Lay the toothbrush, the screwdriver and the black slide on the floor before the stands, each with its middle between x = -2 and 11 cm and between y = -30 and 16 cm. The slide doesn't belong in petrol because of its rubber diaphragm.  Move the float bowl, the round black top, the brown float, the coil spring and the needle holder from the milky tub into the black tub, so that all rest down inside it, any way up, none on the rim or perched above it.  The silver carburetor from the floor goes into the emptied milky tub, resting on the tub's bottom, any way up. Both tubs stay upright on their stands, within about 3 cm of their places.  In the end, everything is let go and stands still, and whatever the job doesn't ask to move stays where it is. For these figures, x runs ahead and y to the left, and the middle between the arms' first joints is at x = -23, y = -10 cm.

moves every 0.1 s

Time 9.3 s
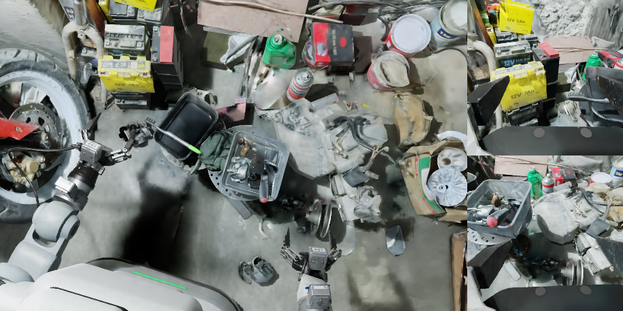C582 R554814251504560580600499496102e518756108 L433810318540525588591498459102e364787170

R493501506495500500460 L499509497497500501460
R486501513491500501460 L498518493494500503460
R471497529484500501460 L497528488490500505460e486494504
R462499537477500501470e671439580 L496535485488501505478e483494506
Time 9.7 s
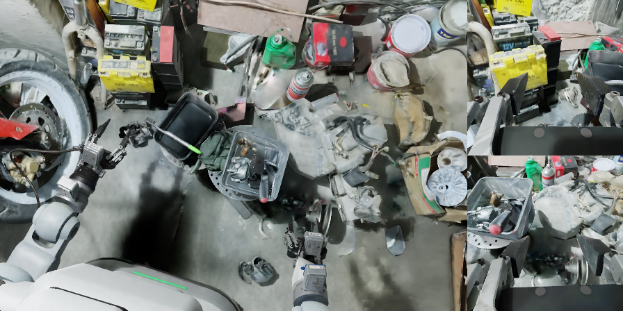C582 R550813258505569572600501492057e536754116 L431819315538536585591498460057e362786170

R449506539468498501483e697407651 L497536484487501505490
R442512539460498501491e675337739 L495538483486500506500
R448515532457499498500e622316763 L496534484488500506500
R466521519452502492500e562317761 L495531486489501505500e488499510
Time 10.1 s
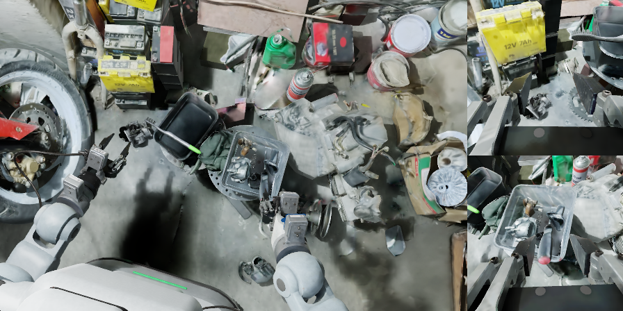C582 R530812274490581558599513499045e579730154 L429833308535554576591498459051e359786172

R483522511456505488500e517345725 L496524489491501504500e486498511
R489514512464505487500e486382683 L497516493495500503500
R492506510477503489500e476425624 L500508497
R496501509489501493500e480464564 L500504499
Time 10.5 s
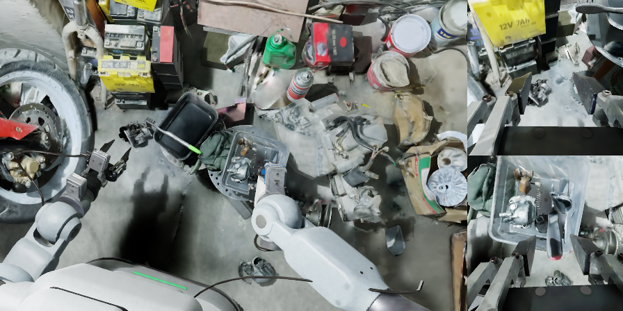C582 R526816277500596527600502493045e584696203 L428839306533560573591499459051e356785174

R501500505498500497500
R502501501
hold
hold
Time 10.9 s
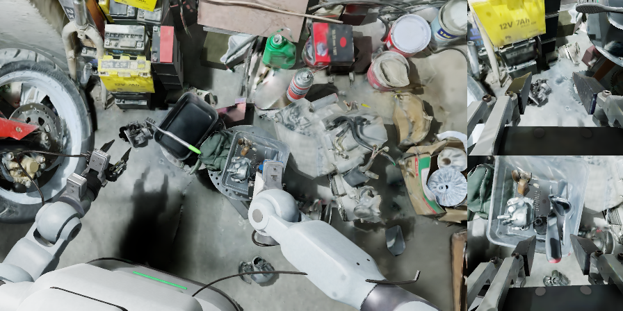C582 R526816277502597526600500493045e582694207 L428839306533560573591499459051e357786174

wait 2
R500504495496500500500
R499509491493500501500
R500514489490500500500
R500519487488501500500
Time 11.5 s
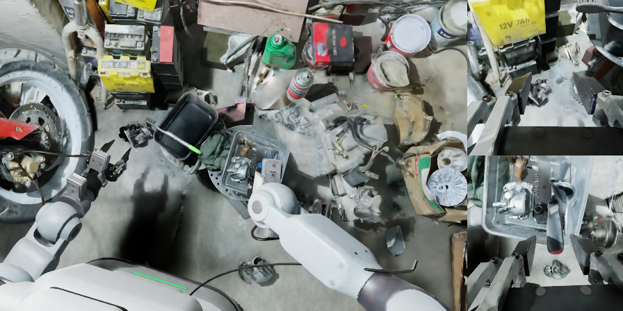C582 R525821273501599514600500492045e581694211 L428839306533560573591499459051e357786174

R501520494493500500500
R502520501
R501516501
R501512500
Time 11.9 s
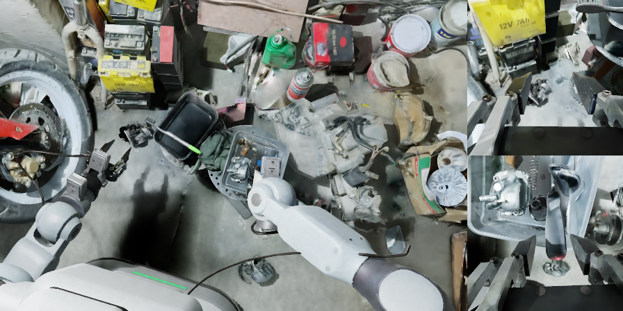C582 R526827272501599511600500493045e579696217 L428839306533560573591499459051e357786174

R501506500e497499506
R501502500e497497504
hold
hold
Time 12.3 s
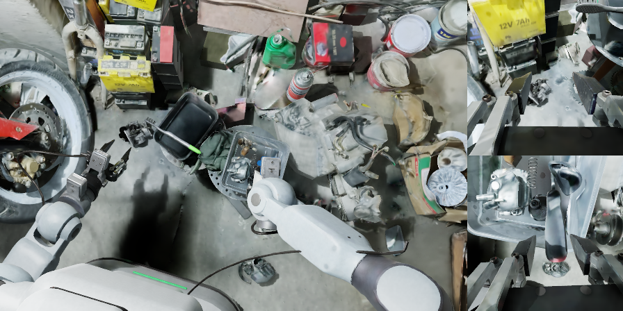C582 R526828272501599510600500493045e579695218 L428839306533560573591499459051e357786174

hold
R501500501500500500460
R500500501500500500460
R500500500500500500467
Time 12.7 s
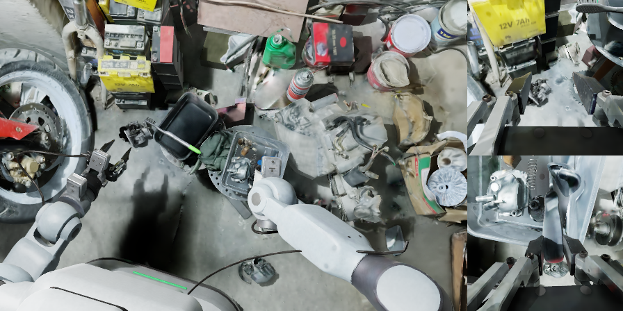C582 R526828273501599510600500492024e579695218 L428839306533560573591499459051e357786174

R500500499500500500477
R500500500500500500477
R500500500500500500477
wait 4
R499496492
R499491485
